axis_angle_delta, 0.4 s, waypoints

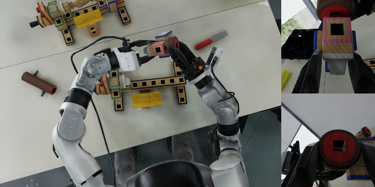R 350 -109 237, 87 45 21, 44 -52 -73, 51. L 368 -54 202, 15 -97 -17, -87 -4 -49, 31. Camera 146 32 834, 16 -4 -99, -22 -98 0

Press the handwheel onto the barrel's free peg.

right position: 0.1 0.4 -0.3; rotation: -0.61 0.32 0.72 0.2; gripper: 1.0
left position: 0.0 0.0 0.0; gripper: 0.0
